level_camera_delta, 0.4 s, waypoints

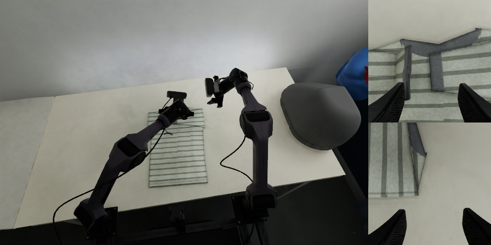R 116 862 666, -49 85 18, -7 -25 97, 57. L -60 870 569, -15 87 47, 99 17 0, 57. Camera 968, -1 86 51, 100 2 0

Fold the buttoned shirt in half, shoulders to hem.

R500500500500500500501 L452456498491549496501
